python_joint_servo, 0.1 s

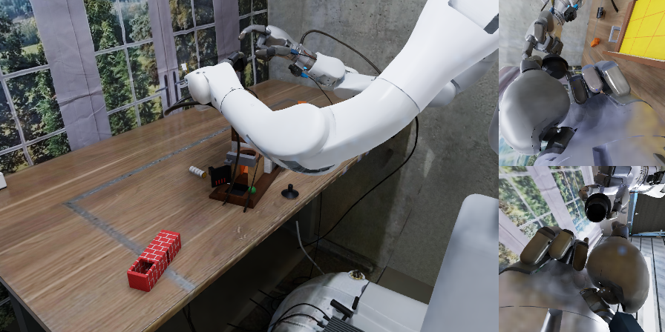R joints -42 -20 -11 -81 -14 44 4, 593 -49 323, 25 94 -22, -90 14 -40, 59, tips -76 -126 231, -76 -199 231, -38 -144 129, -10 -143 128, 2 -156 117. L joints 26 34 27 -91 -54 36 -23, 597 1 285, -24 -95 20, 57 -30 -77, 55, tips -71 132 224, -71 200 225, -30 148 125, -9 148 127, 6 160 114. Camera -58 863 550, 51 -71 -48, -81 -58 0
right.servo_j([-0.731, -0.343, -0.183, -1.417, -0.252, 0.763, 0.076])
right.gripper.move(0.059)
right.move_thumb(-0.076, -0.126, 0.231)
right.move_index(-0.076, -0.199, 0.231)
right.move_middle(-0.038, -0.144, 0.129)
right.move_ring(-0.010, -0.143, 0.128)
right.move_little(0.002, -0.156, 0.117)
left.servo_j([0.456, 0.588, 0.463, -1.588, -0.944, 0.626, -0.397])
left.gripper.move(0.055)
left.move_thumb(-0.071, 0.132, 0.224)
left.move_index(-0.071, 0.200, 0.225)
left.move_middle(-0.030, 0.148, 0.125)
left.move_ring(-0.009, 0.148, 0.127)
left.move_little(0.006, 0.160, 0.114)

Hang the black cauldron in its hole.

right.servo_j([-0.711, -0.319, -0.198, -1.308, -0.287, 0.848, 0.020])
right.gripper.move(0.058)
left.servo_j([0.457, 0.589, 0.464, -1.590, -0.943, 0.626, -0.398])
left.gripper.move(0.040)
left.move_thumb(-0.071, 0.131, 0.224)
